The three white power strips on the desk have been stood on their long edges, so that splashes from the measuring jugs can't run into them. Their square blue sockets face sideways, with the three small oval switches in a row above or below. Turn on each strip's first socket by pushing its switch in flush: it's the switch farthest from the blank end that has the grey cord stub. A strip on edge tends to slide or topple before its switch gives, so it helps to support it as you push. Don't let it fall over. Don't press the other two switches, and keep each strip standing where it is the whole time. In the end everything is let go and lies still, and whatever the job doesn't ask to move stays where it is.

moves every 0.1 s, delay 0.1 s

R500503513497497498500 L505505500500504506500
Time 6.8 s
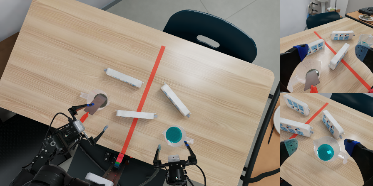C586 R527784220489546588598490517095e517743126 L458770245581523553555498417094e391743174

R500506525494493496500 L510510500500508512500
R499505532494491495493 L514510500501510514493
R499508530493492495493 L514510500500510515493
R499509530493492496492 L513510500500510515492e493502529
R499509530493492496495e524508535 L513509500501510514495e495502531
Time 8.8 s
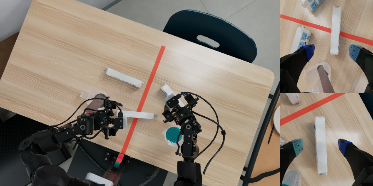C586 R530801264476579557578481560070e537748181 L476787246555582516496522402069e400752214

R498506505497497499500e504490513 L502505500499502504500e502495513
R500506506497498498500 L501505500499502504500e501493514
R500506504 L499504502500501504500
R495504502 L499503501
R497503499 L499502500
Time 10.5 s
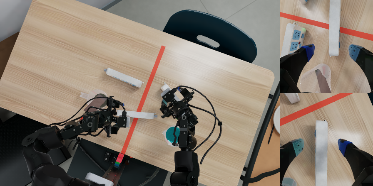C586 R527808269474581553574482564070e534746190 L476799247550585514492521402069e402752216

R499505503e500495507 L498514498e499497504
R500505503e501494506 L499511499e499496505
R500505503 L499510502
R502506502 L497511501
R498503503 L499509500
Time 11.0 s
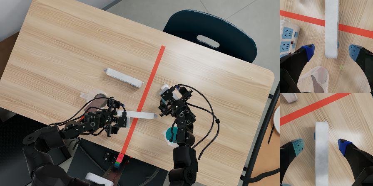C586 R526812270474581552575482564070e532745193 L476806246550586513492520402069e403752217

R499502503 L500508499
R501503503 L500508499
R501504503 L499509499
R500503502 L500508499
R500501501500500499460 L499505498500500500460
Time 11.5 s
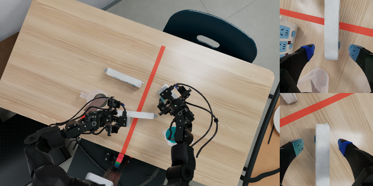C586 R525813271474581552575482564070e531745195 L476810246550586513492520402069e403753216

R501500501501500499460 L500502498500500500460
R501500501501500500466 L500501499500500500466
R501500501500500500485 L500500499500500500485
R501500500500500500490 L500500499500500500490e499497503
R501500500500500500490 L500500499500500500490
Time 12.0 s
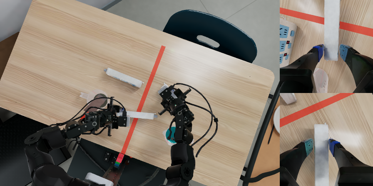C586 R525813272474581553574482564031e530745196 L476810246550585514492520402031e404753216

R500500500500500500490 L499501498500501500490
hold
hold
hold
hold
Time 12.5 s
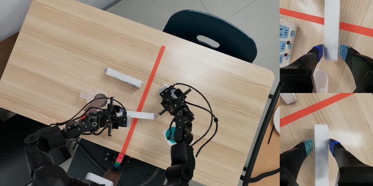C586 R525813272474581553574482564031e531745195 L476810246551585514492521402031e403752217

R500500500500500500535 L500500500500500500534
R500500500500500500535 L500500500500500500534
R508484491500500500524 L501480503501501501524
R515468483500500500506 L501462506502501502506
R517462483 L508462520504503501500
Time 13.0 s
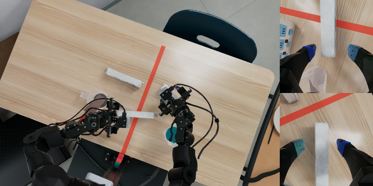C586 R529807268475582552574481564065e535743191 L475805245548587512490519402064e404751219

R511466485 L509474532505504503500
R506473487e520485482 L507485532504502504500
R502485494e513487492 L508490533504502503500
R503497498 L507495536504503504500e517488525
L506496533504502504500e515485525
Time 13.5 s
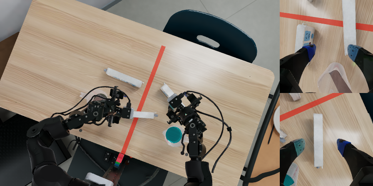C586 R533797263475581553574481564065e544739182 L478797259543589515483524405064e408749226

L506499533504503505500
R499498501 L508502531503504505500
R499498501 L507502531503502504500
Re504492502 L503501519e511487514
Re505491502 L502503514501501502500e508486513
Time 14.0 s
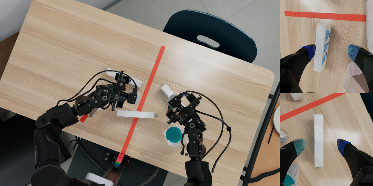C586 R532797263474581553574482564065e544739182 L482797273538591517476528407064e417744235

R502500499 L502503516502502503500
L502503517502501502500
L504502512501501501500
L502502510
L503501509501501501500
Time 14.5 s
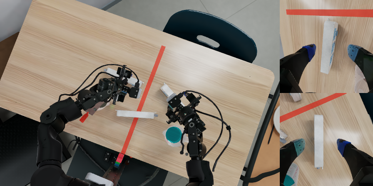C586 R532797263474581553574481565065e545737183 L482799280535592518473529408064e422740239

L503501508e508493506
L503501508501500501500e508493505
L502500509502500501500
L503500506
L502499503
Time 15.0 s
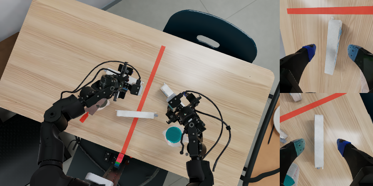C586 R532797263474581553574482565065e545737183 L483800283533592519471529409064e425738241

L502499502
L503499502
L502499501
L502498501
L501499501
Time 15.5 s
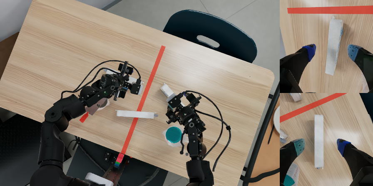C586 R532797263474581553574482564065e545737183 L483800283533592519471529409064e427738241

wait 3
L503512499499501501500
L504525499
L503530498
L499528498
L500522498
L499513499
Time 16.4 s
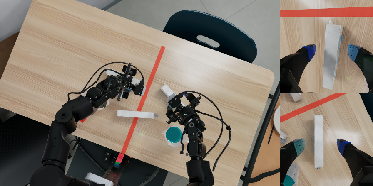C586 R532797263474581553574482564065e545737183 L486811283534592518469529409064e434741239

L499511499
L499511499e512507493
L500512498e512507493
L501511497497498499500
L500509499
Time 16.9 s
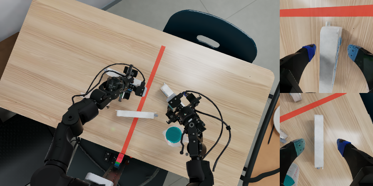C586 R532797263474581553574482564065e545737183 L487816282533593518469529409064e439743237

L498508500
L498508501
L499506501
L498503501501499501460
L497501502501499501460
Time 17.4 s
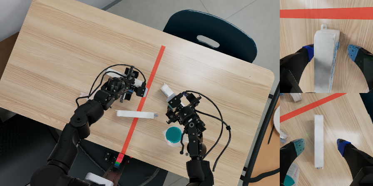C586 R532797263474581553574482564065e545737183 L488819282533593517470528409050e445743235

L499500501500500500470
L498501500500500500488
L497502500500499501488
L499501500499500500488
hold
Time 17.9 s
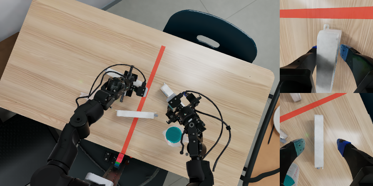C586 R532797263474581553574482564065e545737183 L488819282534593517470528409033e445743235

L498501501
hold
Le497503499
Le497503499
Le496502499
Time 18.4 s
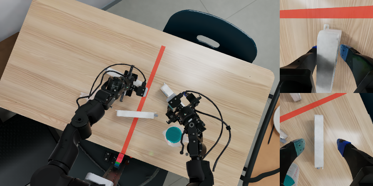C586 R532797263474581553574482564065e545737183 L488819282533593517469528409033e446743235

Le496502500
Le496502500
Le495502500
Le495502500
Le495502500
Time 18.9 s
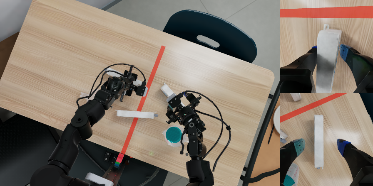C586 R532797263474581553574482564065e545737183 L488819282534593517470528409033e446743235

Le495502501
Le495502501
Le495502501
L500500499500500500535e494502500
L499500499500500501535e494503500
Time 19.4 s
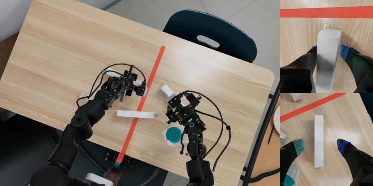C586 R532797263474581553574482564065e545737183 L487819282532593517470528409042e444743236

L498480502501500499524
L498461505501500498506
L496450507502502498500
L498450505502503498500
L496452506503504500500
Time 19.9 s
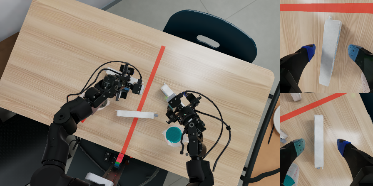C586 R532797263474581553574482564065e545737183 L483804284532593517472527408066e430741239

L493454505502503500500
L496470504502502500500
L500488502
L501499497
L501499498
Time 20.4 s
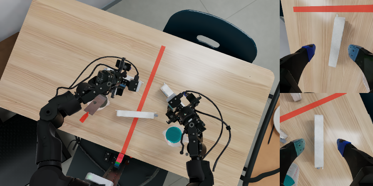C586 R532797263474581553574482564065e545737183 L481793285533593518471528408066e423733243

L501498499
L501498499
hold
hold
hold
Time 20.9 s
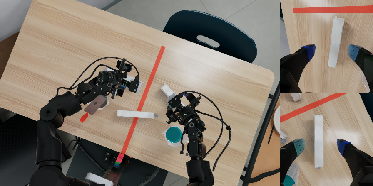C586 R532797263474581553574482564065e545737183 L482793285533593518470528409066e423733243

hold
hold
hold
hold
hold
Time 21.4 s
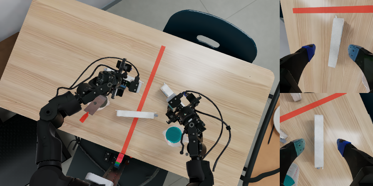C586 R532797263474581553574482564065e545737183 L482793285533593518470528409066e423733243

hold
hold
hold
hold
hold
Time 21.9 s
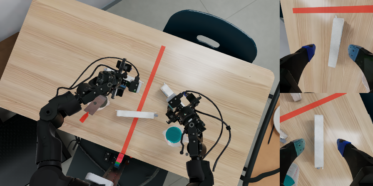C586 R532797263474581553574482564065e545737183 L481793285533593518470528409066e423733243

hold
hold
hold
hold
hold
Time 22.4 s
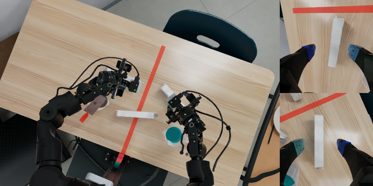C586 R532797263474581553574482564065e545737183 L481793285533593518470528409066e423733243

done
